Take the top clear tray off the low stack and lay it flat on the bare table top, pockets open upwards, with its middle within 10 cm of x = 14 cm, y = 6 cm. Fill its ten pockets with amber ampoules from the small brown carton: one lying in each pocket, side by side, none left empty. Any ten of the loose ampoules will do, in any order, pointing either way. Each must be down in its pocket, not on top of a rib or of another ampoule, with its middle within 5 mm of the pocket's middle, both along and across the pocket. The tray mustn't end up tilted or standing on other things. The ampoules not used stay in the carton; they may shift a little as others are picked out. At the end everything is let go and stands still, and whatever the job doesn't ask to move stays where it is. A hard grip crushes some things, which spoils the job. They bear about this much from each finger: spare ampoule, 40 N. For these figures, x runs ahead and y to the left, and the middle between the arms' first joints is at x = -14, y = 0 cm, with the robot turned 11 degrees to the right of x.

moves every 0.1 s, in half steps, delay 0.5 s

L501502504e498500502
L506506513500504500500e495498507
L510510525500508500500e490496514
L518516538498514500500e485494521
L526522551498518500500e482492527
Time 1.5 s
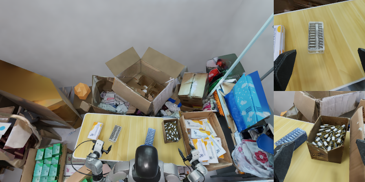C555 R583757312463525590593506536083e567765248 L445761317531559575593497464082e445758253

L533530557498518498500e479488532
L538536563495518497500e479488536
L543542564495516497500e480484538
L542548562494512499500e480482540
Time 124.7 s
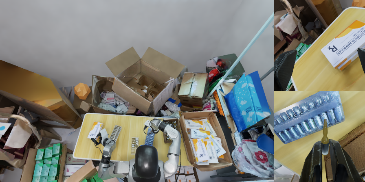C555 R534785343504600503558495581009e556719319 L418776336420534550560548564081e446765271

R435524437496466503500e449516484
R451520449496474503500e463514486
R473512470498484502500e478508491
R488506486498494502500e491504497
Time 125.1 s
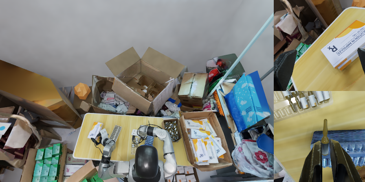C555 R511793331502600501527499596009e541723320 L418776336420534550560548564081e446765271

R497504492
R499504492
R499504494
R499504494
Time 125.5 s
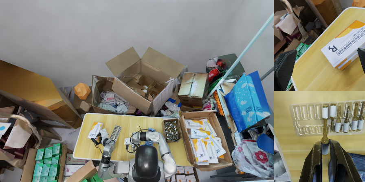C555 R500796321500600499507501600009e531726317 L418776336420534550560548564081e446765271

R501504494
R501504494
R499502496
hold
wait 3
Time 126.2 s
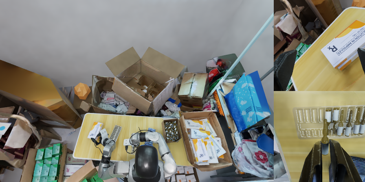C555 R499797320499600499506501600009e530727317 L418776336420534550560548564081e446765271

R500510500
R500518500
R500522502
R501520504
R501518504
R501516504
R501514504
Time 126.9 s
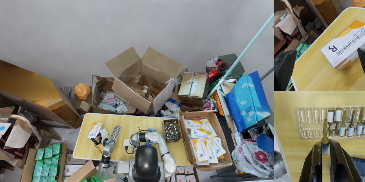C555 R499798319499600498506502600009e530727317 L418776336420534550560548564081e446765271

R501512504
R501512504
R501512504
R500512502
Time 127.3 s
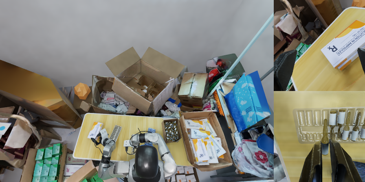C555 R499801319499600497506503600009e530730316 L418776336420534550560548564081e446765271

R500510502
R500510502
R501510504
R501510504
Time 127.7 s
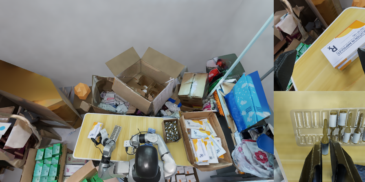C555 R499804319499600498506502600009e530731316 L418776336420534550560548564081e446765271

R501510504
R500510502
R500510502
R500508502
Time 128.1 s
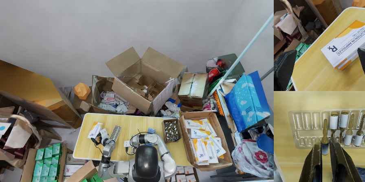C555 R499805319499600498506502600009e529732315 L418776336420534550560548564081e446765271

R501506504
R501504504
R500502502502498500514
R500500502502498500505
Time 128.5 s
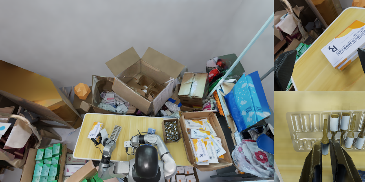C555 R499807319499600498506502600009e529734315 L418776336420534550560548564081e446765271

hold
hold
hold
hold
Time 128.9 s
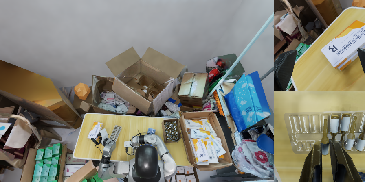C555 R499808319499600498506502600011e529734315 L418776336420534550560548564081e446765271

hold
hold
hold
hold
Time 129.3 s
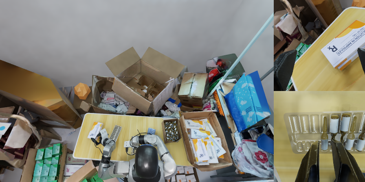C555 R499808319499600498506502600014e529734315 L418776336420534550560548564081e446765271

hold
R505490505498502498500e503492504
R515460516495504497500e510472511
R527416528491508493500e521440519
R533374529487512494500e531412519
R532346513481512497500e536396512
R527332494480512501500e541390502
R523336478482510503500e539398490
R517362467485506504500e534416483
R511408468488504504500e524444484
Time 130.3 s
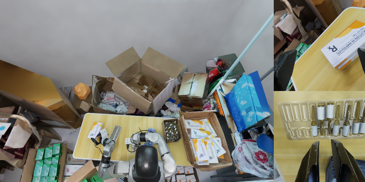C555 R502799324502600498508502600014e531727317 L418776336420534550560548564081e446765271

R505456479492502503500e513474492
R500484488
R497494496
R498494498
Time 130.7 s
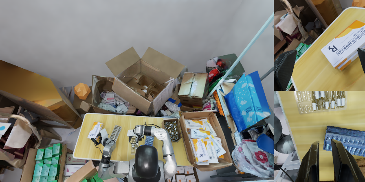C555 R508770326502600490515509598014e538709317 L418776336420534550560548564081e446765271

R498494498
R498494498
R498496498
hold
